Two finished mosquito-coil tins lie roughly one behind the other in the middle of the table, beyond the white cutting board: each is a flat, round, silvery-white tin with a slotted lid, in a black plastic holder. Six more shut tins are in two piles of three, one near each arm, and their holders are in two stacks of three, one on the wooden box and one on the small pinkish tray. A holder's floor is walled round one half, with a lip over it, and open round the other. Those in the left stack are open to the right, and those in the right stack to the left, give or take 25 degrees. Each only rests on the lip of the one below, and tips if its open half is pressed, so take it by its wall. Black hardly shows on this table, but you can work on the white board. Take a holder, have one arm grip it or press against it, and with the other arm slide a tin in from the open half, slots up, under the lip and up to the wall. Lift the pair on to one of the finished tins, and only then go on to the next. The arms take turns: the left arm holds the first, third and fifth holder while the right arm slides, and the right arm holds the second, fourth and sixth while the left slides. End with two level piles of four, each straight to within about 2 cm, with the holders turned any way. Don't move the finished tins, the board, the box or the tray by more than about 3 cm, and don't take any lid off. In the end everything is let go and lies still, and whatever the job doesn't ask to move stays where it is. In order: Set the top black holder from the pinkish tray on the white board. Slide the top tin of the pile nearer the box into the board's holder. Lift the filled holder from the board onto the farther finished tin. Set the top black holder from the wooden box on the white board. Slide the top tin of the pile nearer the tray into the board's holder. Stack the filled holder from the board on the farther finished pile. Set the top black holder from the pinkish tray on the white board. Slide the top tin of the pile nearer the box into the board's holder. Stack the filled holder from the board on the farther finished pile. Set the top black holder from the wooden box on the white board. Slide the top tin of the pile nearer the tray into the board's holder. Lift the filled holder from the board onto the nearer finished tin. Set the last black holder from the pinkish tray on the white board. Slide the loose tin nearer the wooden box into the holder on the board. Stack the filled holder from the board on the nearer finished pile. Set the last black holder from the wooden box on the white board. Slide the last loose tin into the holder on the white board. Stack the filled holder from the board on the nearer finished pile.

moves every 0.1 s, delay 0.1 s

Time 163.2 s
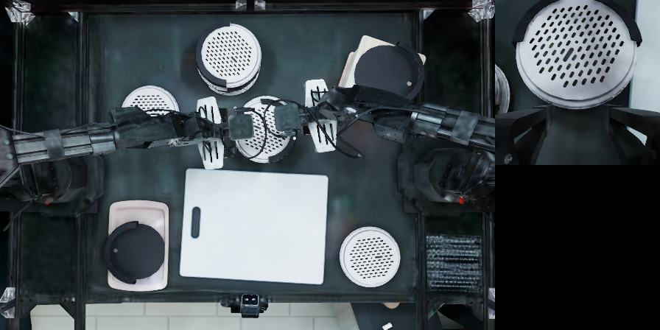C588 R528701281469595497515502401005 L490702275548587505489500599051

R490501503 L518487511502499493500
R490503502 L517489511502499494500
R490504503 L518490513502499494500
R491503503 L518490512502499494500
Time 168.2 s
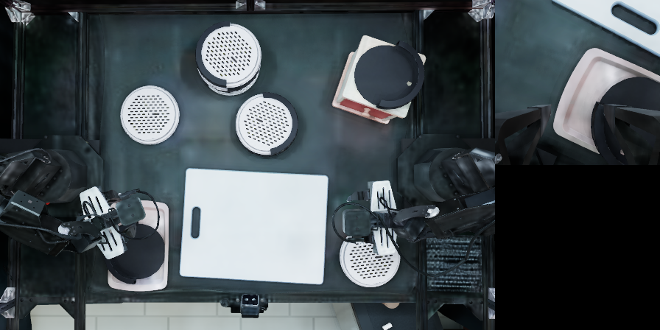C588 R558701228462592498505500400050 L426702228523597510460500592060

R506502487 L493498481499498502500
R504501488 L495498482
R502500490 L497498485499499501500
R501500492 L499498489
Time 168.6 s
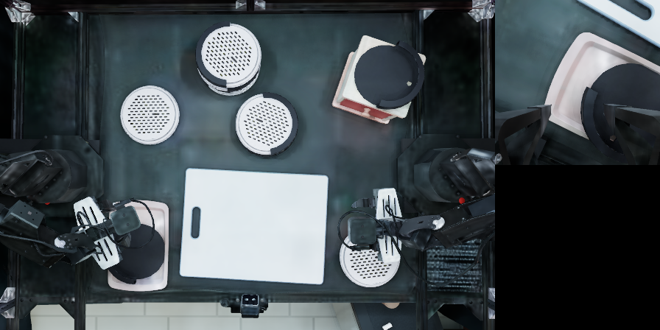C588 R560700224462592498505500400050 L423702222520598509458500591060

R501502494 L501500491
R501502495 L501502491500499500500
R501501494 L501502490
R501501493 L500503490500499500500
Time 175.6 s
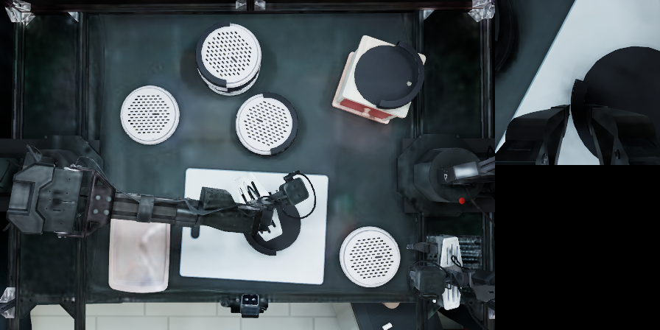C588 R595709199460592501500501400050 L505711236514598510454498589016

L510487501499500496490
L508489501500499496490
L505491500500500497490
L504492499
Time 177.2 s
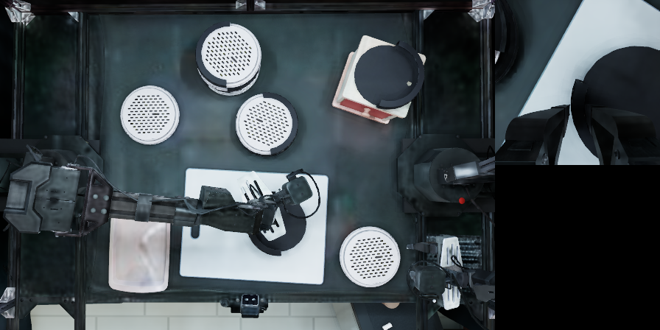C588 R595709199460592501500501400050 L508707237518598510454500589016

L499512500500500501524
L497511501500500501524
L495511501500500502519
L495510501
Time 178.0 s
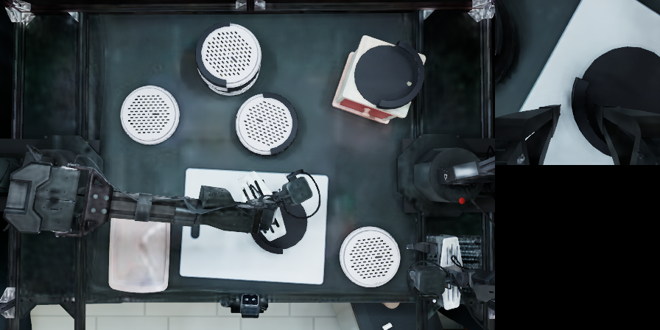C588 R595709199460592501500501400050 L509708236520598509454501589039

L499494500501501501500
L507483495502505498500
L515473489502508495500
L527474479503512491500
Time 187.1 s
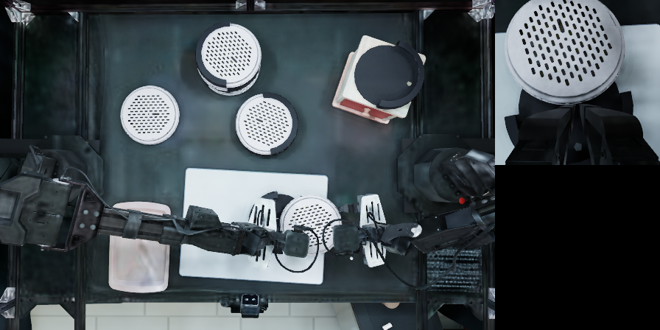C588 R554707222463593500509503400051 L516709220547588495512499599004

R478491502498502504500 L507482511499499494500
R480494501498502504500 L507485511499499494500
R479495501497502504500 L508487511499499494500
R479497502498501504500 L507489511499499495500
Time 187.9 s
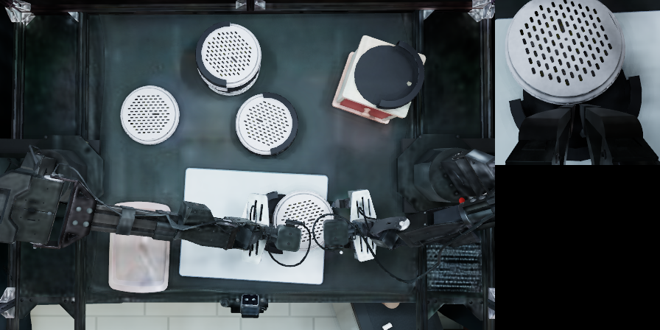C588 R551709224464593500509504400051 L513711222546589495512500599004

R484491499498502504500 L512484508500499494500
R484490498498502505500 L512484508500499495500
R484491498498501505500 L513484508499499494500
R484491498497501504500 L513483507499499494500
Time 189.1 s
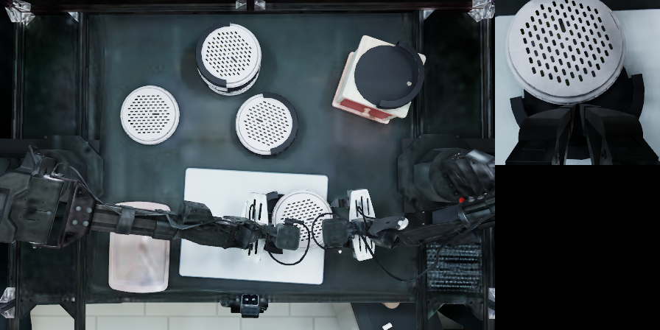C588 R550710224463593500508503400051 L512711222546589495511500599004

R500503501498501504500 L503498499499500494500
R504504503498501503500 L499498499500500495500
R503502501499500503500 L496483498500500497500
L493473498
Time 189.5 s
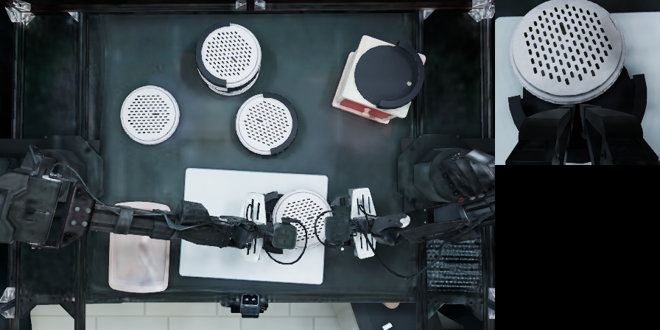C588 R551711225461592499507502400051 L512712222550587496510499600004

R499502499499499502500 L480474496500496502500
R498503498499500502500 L468481496500493504500
R498503498499500503500 L461494495501492505500
R499504498 L458505495501493506500
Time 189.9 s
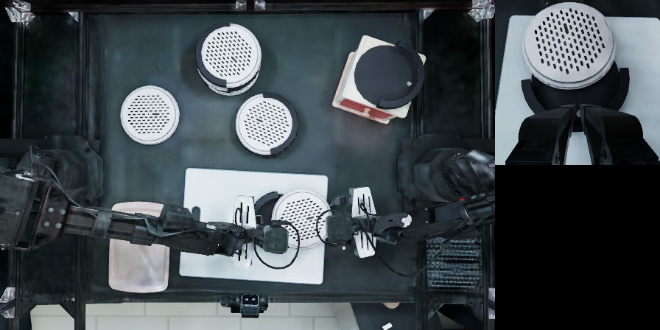C588 R550712225458591499507502400051 L505705221548588498503500600004

R500503498 L470507497501496504500
R501503499 L481516499501498503500
R501503499 L487525501501498502500
R501503499 L496523502
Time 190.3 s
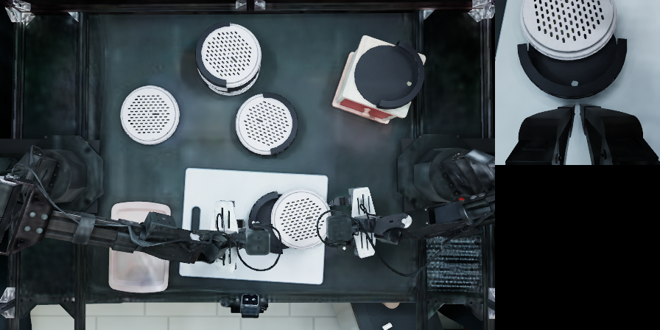C588 R550712224456590499507502400051 L496707219545589501497500600004

R501502499 L503519501
R499501499 L511512502
R499501499 L518507502
R491499499 L517502502
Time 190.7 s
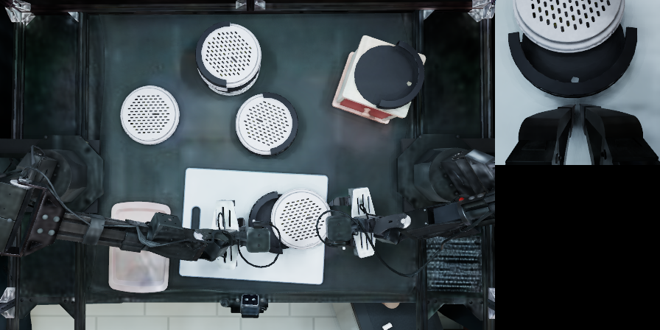C588 R550713224457590498507502400051 L497712219544590502497500600004

R484499499 L512501504
R473497498 L507502504
R469496498 L507501504
R471496498 L507501504
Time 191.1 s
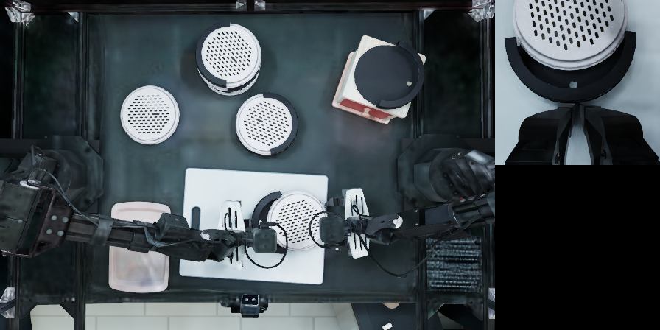C588 R546714224458591499509502400051 L499713219544590502497500600004

R474494498 L506501505
R478494498 L505500505
R480493498 L506499505
R483493499 L506499504
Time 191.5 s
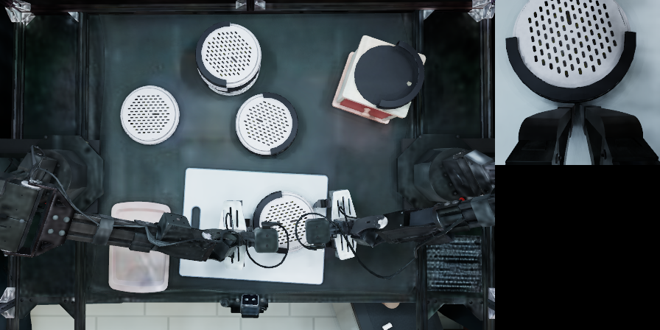C588 R539713223458591498508502400051 L500712219543590502497500600004

R485493500 L505500505
R485491500 L506497506
R483489498499501503500 L508495508
R483488499499501503500 L509491508
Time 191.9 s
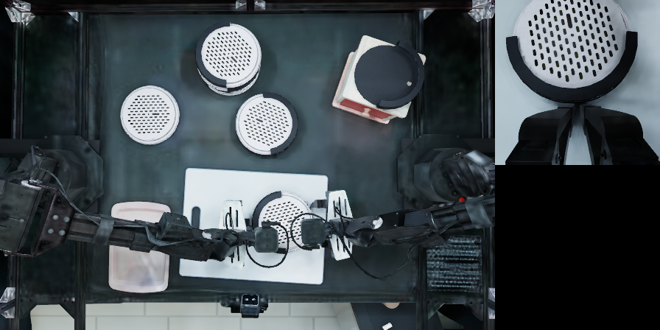C588 R538714223460591499508502400051 L499713219542591502497499600004

R483488499498500504500 L510491509
R485489499498500504500 L512491509499499497500
R486489499498501504500 L512491509499498497500
R486489499499501504500 L513490508499498497500
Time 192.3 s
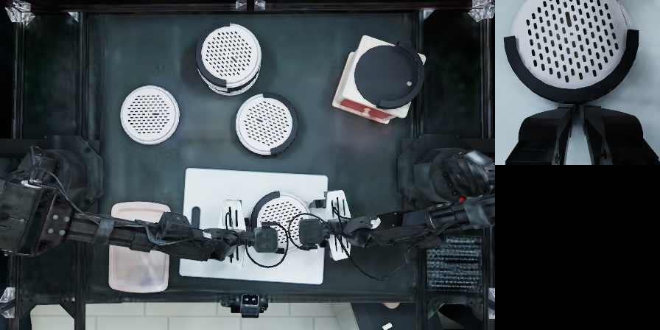C588 R537713223460592499508502400051 L499713219541591502498499600004

R486489499499501504500 L513490508500498496500
R486489498498500504500 L512491508500499497500
R486489498498501504500 L512490507500499496500
R486489498498501504500 L513490508499499496500
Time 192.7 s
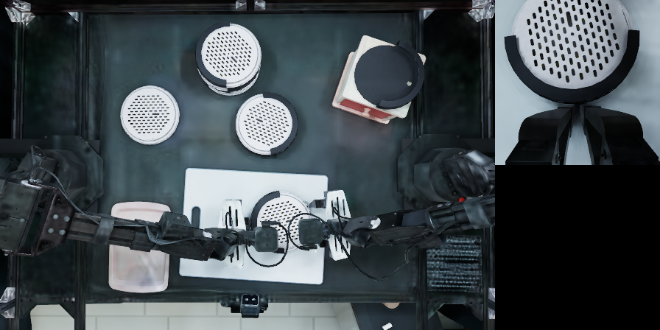C588 R537713223460592499508503400051 L499713220540591502497499600004

R486489498498500505500 L512491507500499497500
R486489498498500505500 L512490507499499496500
R486490498498500504500 L513490508500499496500
R487490498498500504500 L512491507500499496500
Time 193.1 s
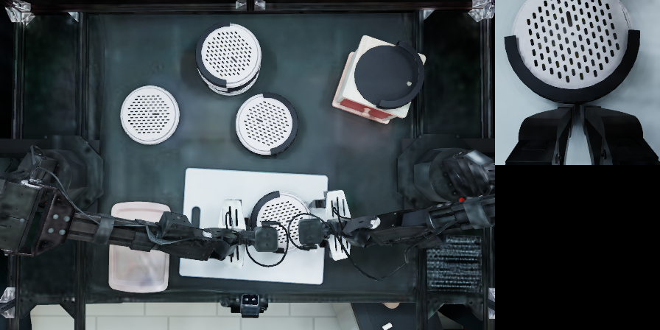C588 R537713223460592499508503400051 L499713220540591502498499600004

R486489498498501505500 L512490507500499496500
R486489498498501505500 L512491508500499497500
R486490498498500504500 L512491507499499497500
R487490498499500504500 L512491507499499496500
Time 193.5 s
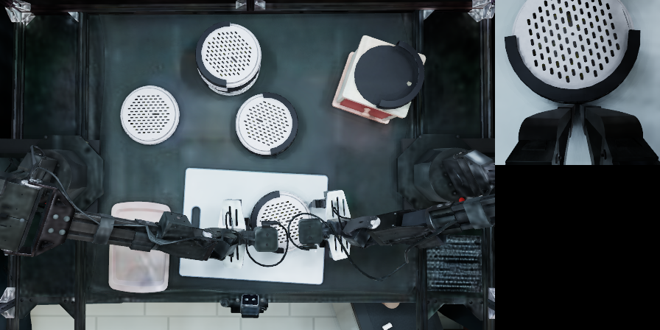C588 R537713223460592499508503400051 L499713220540592502498499600004

R487490499498500504500 L513491507499498496500
R487490498498500504500 L513491507500498496500
R486489498498500504500 L513490507500499496500
R486487498498500505500 L514490508500499496500
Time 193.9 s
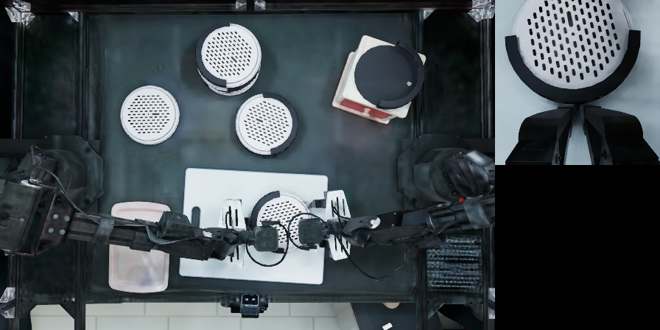C588 R537713223460592499508502400051 L499713220540591502497499600004

R484481503499501505500 L514486514499499496500
R483475509499501505500 L514482519499499496500
R481464520498501505500 L512471529499499496500
R479457528497502505500 L508463538500499496500
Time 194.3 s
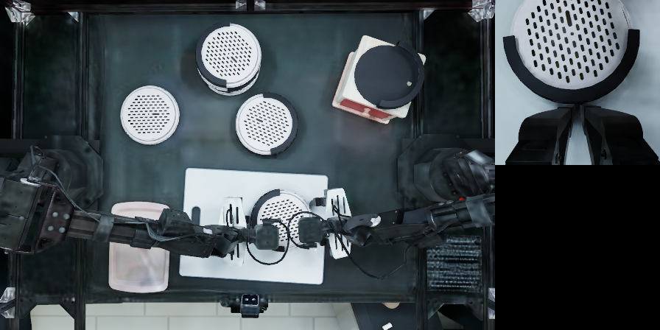C588 R537711225462592500509504400051 L499712222540592501499499600004

R476448539497504506500 L504455550500499496500
R476443546497505507500 L503450557499499496500
R475443549497506508500 L502449560499499495500
R475444550497506508500 L501451560499499495500
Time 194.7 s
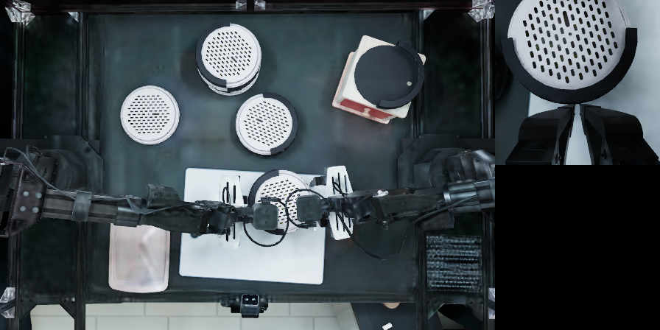C588 R536700239463593500508504400051 L497700235539592500501499600004

R476453547498505508500 L501462555499499495500
R477460544498505508500 L502469549499499495500
R479468535499503508500 L504477538499499495500
R478473535499503508500 L504483537500500495500
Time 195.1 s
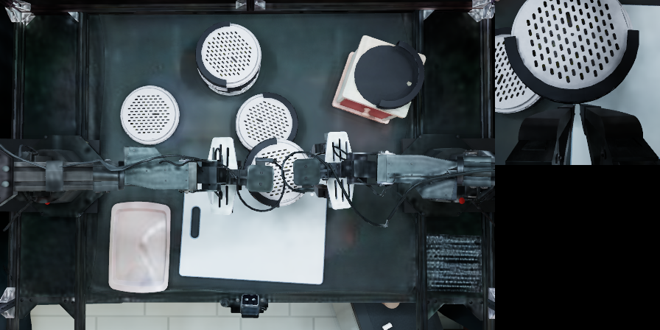C588 R533691255463593501504502400051 L494690253540592500502500600004

R478478538499503508500 L504487538500501495500
R478481532499503507500 L504490533500500496500
R477488532500503507500 L504497533500500496500
R477494531500502507500 L505501531500501496500
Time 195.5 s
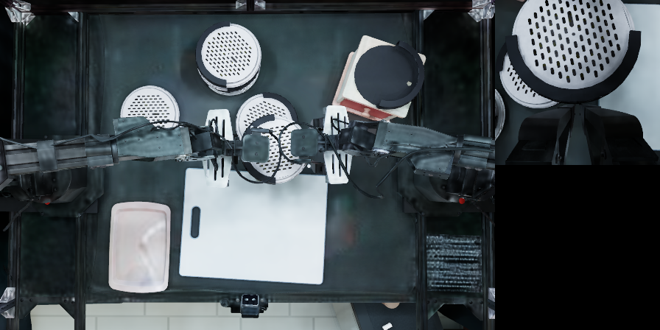C588 R531689267463593501502502400051 L492689266540592500503499600004

R478496529500502507500 L506504529500500495500
R479496525501502507500 L507508523499500496500
R480497518501501507500 L508511515499500497500
R480496514501501508500 L508510511499500497500
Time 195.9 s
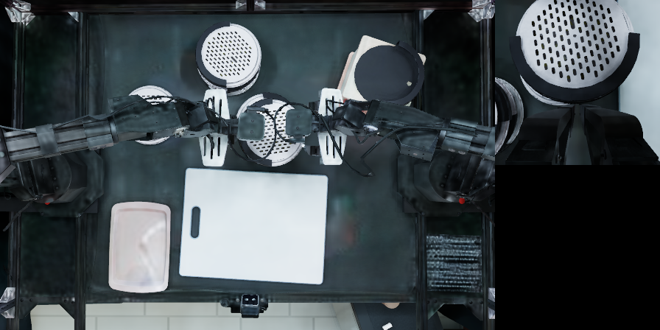C588 R530693275463593501500501400051 L491691275541591499504499600004

R480494513501501508500 L509509508499500496500
R480493510501501508500 L509508506500500497500
R481492508501500507500 L510505505500500497500
R481491507501500507500 L510504503500501497500
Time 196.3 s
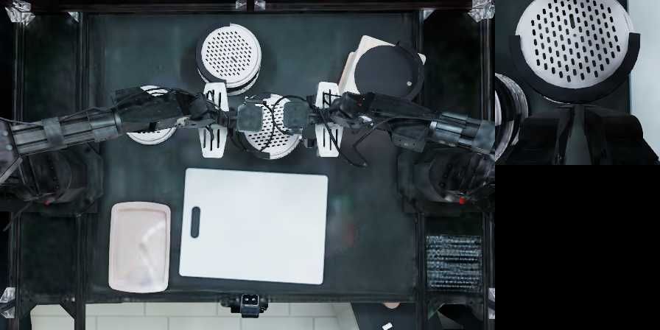C588 R529697279463593501500501400051 L490695279540592499503500600004

R482491507501501507500 L510503503500501496500
R482491507501501507500 L510504504500500496500
R482490507501500507500 L511502503500500496500
R482487505501500507500 L511500500500500496500
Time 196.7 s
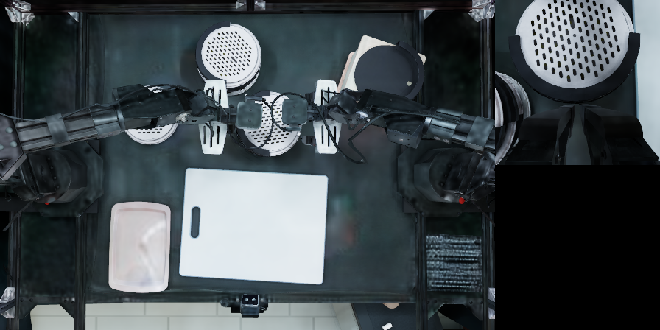C588 R529699281463593501499501400051 L490697281540592499504499600004

R481485503501500508500 L511498499500500496500
R482485502501500507500 L511498498500500497500
R482484502502500507500 L511497498500500496500
R482484502502500507500 L511497498500500496500
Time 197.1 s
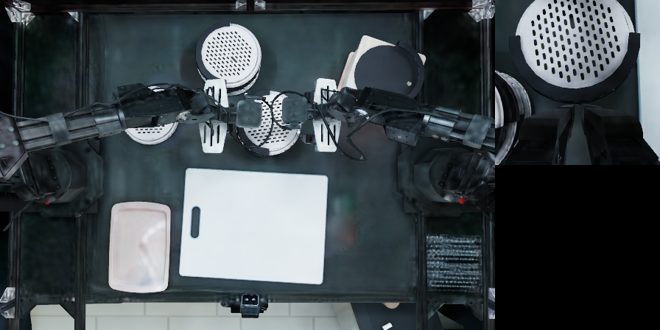C588 R529699281463593501499500400051 L490698282540592499504499600004

R482484501502500507500 L511497498500501496500
R481484502501500508500 L511497498500501497500
R482484501501500507500 L511497498500500497500
R482484502501501507500 L511497497500500497500
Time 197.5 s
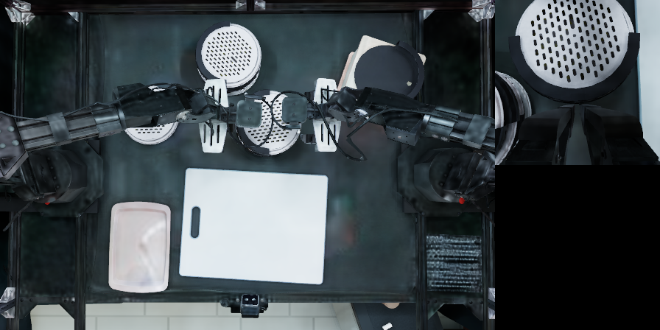C588 R529699281463593501499500400051 L490698282540591499504499600004

R482483502502500507500 L511497498500500497500
R482484502502500507500 L511496497500501496500
R480487502502500507500 L509500499500500496500
R479491503502500507500 L508504499500500497500
R479493503502500507500 L507506499500500497500
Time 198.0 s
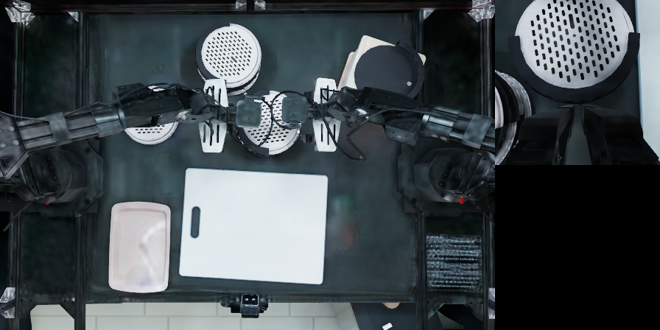C588 R529700282463593501499501400051 L490698282541591499504499600004

R480494502501500507500 L508507499500501497500
R492496501501500507500 L502509498499501496500
R502498500501500507500 L496511498500500496500
R506493501501501506500 L492505499
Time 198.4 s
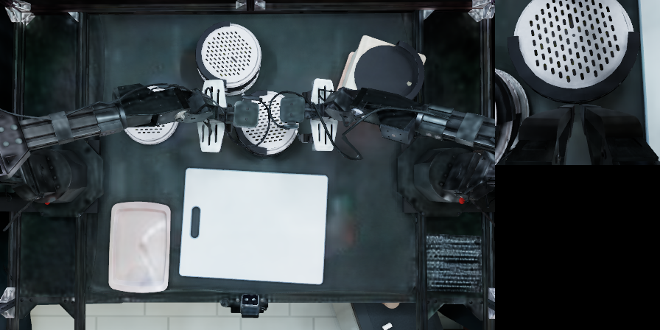C588 R528703282461592501500501400051 L489702282542591499505499600004

R507488502501501504500 L487499501
R508479505501504502500 L480491502499501500500
R508471508501506501500 L474486505
R512463512501508500500 L468489508499501501540
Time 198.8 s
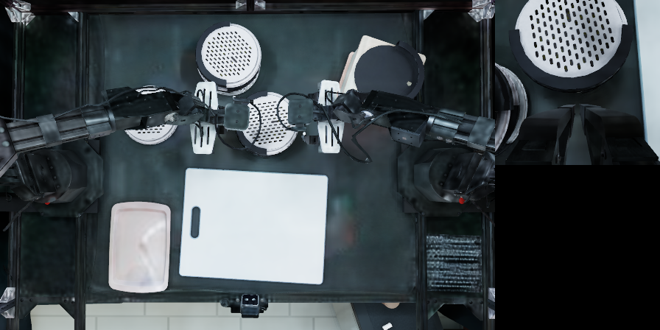C588 R531700281460592502498501400051 L485700281544590499506499600004

R513457516501509501500 L465495508499501501540
R514457518501510501500 L465500507499502502533
R518461521501511500510 L464503506499502502514
R522463522501512499510 L463506506499501501505
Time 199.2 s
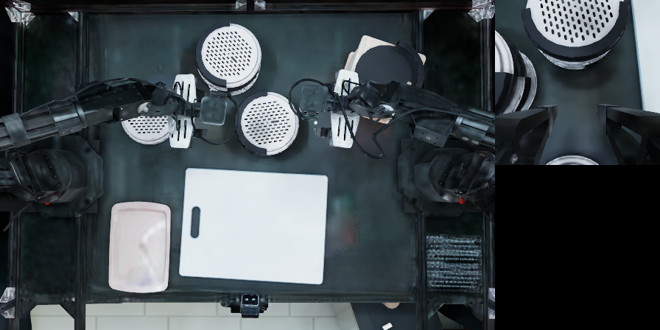C588 R537690285463593505488501401053 L473697284544590498509498600047

R525464524501513499506 L462506507499501501500
R517472518501509501500 L473506505
R519478519501510501500 L471507505498500502500
R524480522501512500500 L465510504498501502500
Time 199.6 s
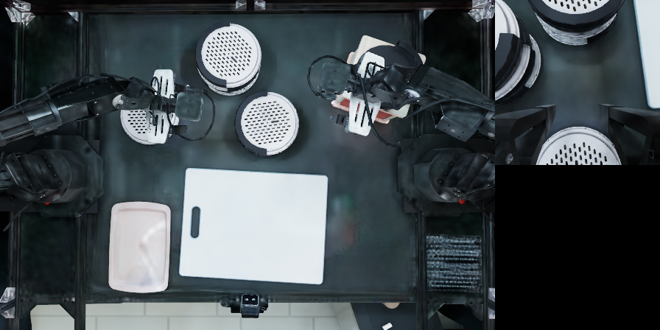C588 R546682291467594509476501403061 L462698286543590497511497599050

R529480525501513499500 L461511505498501502500
R531483527500514499500 L459512506498501502500
R531488527500514499500 L459513505497502502500
R530490526500514499500 L460513504497501502500
